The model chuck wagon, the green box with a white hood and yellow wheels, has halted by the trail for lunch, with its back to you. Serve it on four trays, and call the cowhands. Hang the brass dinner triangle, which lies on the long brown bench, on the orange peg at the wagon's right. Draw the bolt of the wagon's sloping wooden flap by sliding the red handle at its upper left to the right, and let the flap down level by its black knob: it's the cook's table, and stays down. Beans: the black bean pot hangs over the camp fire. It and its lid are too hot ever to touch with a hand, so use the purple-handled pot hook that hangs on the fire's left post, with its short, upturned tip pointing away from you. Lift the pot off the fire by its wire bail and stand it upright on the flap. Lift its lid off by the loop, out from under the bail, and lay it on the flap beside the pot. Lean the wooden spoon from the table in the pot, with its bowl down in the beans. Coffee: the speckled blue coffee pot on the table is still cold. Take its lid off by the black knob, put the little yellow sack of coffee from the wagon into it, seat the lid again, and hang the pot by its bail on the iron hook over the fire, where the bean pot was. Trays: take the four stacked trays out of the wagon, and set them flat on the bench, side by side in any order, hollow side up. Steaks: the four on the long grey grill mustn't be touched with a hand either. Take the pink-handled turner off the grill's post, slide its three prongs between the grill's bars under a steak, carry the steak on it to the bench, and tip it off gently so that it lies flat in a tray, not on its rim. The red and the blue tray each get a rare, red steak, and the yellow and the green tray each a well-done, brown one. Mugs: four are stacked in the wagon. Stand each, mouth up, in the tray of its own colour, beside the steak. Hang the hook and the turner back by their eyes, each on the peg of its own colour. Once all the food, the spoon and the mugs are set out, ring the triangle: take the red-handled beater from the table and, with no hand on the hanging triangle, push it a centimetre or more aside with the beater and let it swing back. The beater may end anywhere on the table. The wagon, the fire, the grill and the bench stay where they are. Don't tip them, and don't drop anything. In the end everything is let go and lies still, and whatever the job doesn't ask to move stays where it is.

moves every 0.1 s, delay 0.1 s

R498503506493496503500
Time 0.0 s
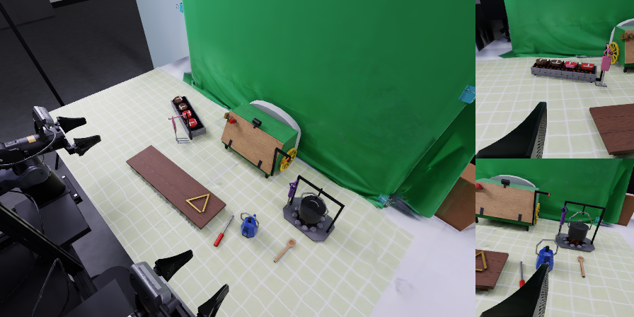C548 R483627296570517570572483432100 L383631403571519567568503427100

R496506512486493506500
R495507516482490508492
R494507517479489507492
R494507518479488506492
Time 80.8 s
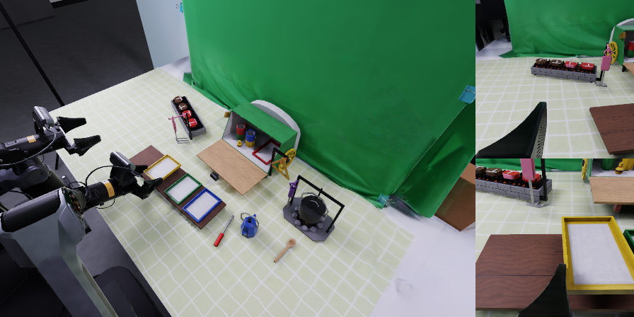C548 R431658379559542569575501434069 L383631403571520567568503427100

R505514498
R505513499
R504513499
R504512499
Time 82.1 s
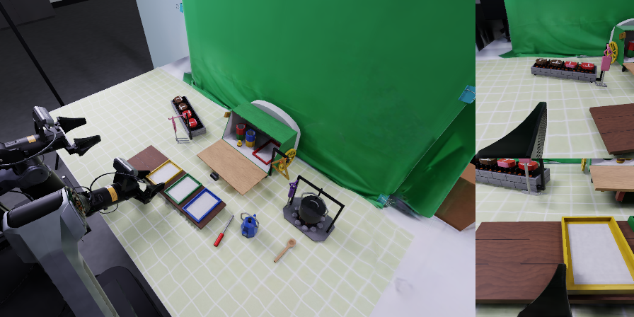C548 R431664379560542568575501434069 L383631403571520567568503427100

hold
hold
hold
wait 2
R500500499499500500514 L501498506495498506494
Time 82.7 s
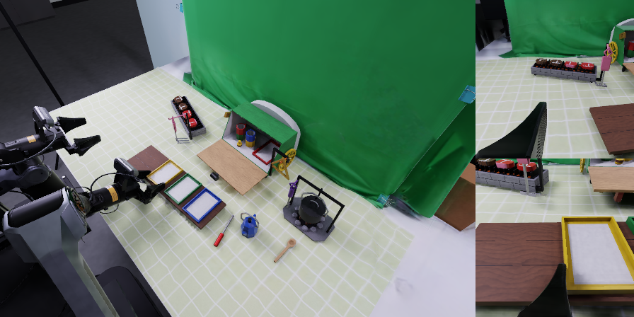C548 R431664379561541568574500433069 L383631403571520567568503427100

R500500499499500500510 L503495512489497512494
R502485498500500499506 L505493518486496514485
R504471497 L506494522486496514488
R505463496 L506497521487497513494
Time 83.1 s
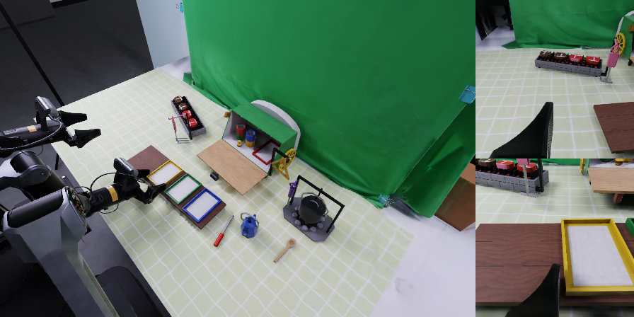C548 R432662378561541568575500433079 L384628407567532567570503429086

R519472498499500498500 L506497521488498511486
R532485499 L507497522489499510487
R542494500499500497500 L507496524489499509494
R527497501 L506499516492500506500
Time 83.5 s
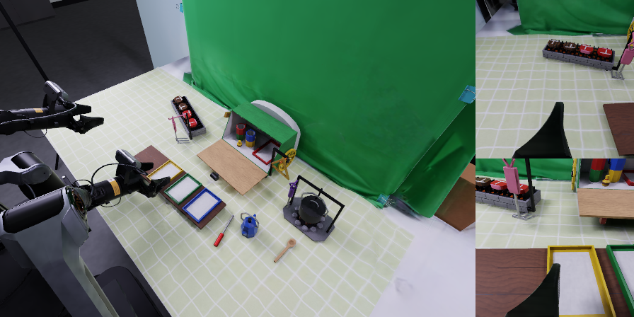C548 R439653378563539567573498432079 L386625414559546566573504432071

R525498503 L506499515493501504486
R529498504500498500500 L507499517492502504487
R536498504 L508497521492502505494
R530498503500499500500 L508498517493502503500
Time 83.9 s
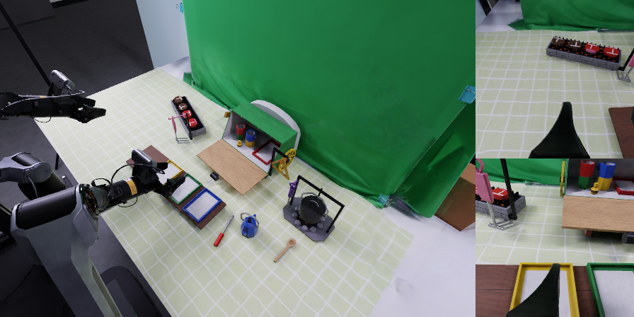C548 R451653378564538567574495432079 L387622420557552564573504432058

R529498503501500501500 L508498517493502502486
R531499504 L508498519494503502486
R537499504501500501500 L508497522494503502494
R529499503 L507499517495503501500
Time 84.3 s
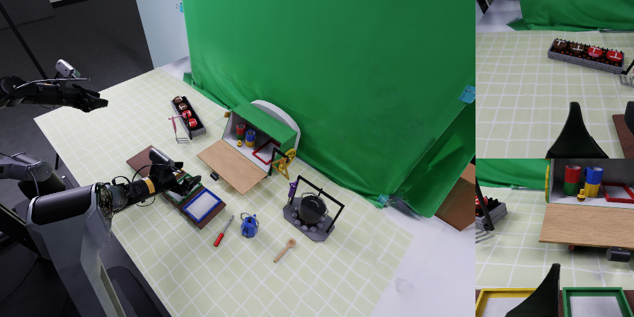C548 R463653378565537566573495431079 L389619426557555561572503431045

R529498503501500502505 L506503509495502500500
R532498504501501502505 L504506504496502500500
R538498504502501502500 L503506502496501501500
R530498503 L503506502496502501500
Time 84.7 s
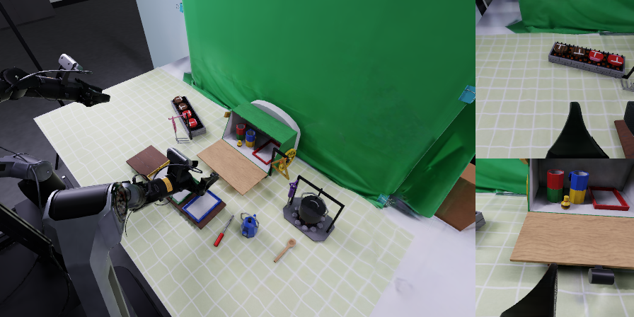C548 R475653379567536565571495430083 L390617429557556560571502430045

R529500504501500502500 L503507502496501501500
R532500506501500502500 L503508501496501501500
R538501507501501502500 L502505501497501500500
R528500506 L501503501
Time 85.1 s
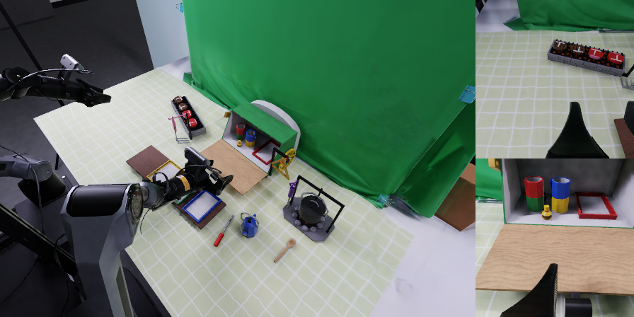C548 R487653379568536564569497428084 L390618429557557558571501429045

R527502511502500502500
R529503516
R533504519501500501500
R524503514
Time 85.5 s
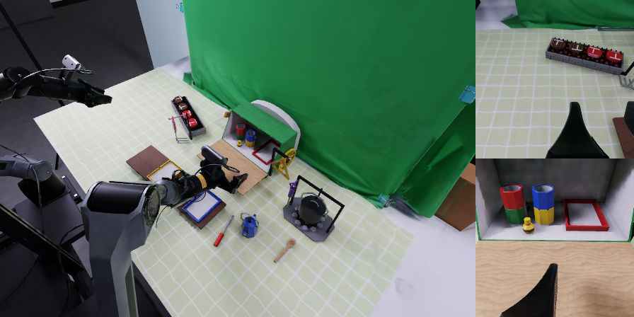C548 R498654382569535564568499427084 L390619429558558557570500429045

R518504516
R514504517
R513504518
R511503516
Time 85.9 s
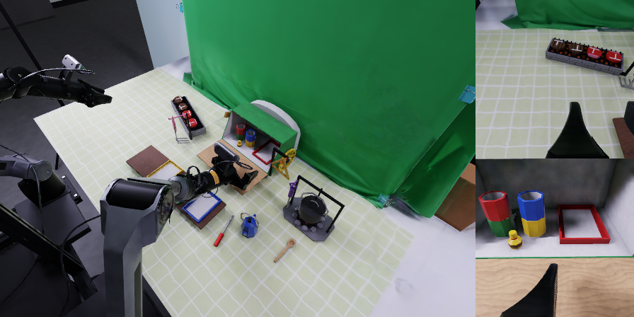C548 R506655386569535563567500426084 L390619429558558557570500429045

R509503514
R506502512
R505502510
R505501510
